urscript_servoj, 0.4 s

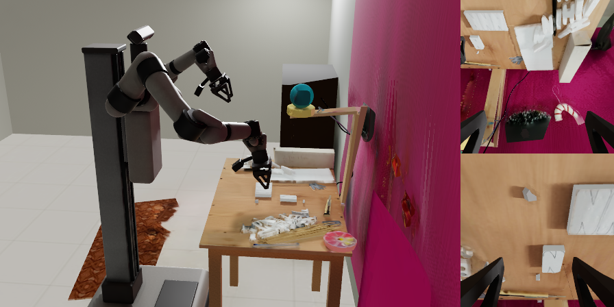R joints -49 30 -66 -97 -60 -28 -68, 442 -18 79, 24 0 -97, 1 100 0, 63. L joints 50 77 111 -141 20 -68 -89, 280 246 338, 56 -2 -83, 2 100 -2, 89. Camera 459 -1760 829, -8 94 -34, 100 9 0
servoj([-0.8540, 0.5206, -1.1531, -1.6901, -1.0486, -0.4912, -1.1798]) # right
rq_move(77) # right
servoj([0.8646, 1.3470, 1.9342, -2.4582, 0.3415, -1.1801, -1.5472]) # left
rq_move(2) # left

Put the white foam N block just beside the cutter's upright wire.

halt
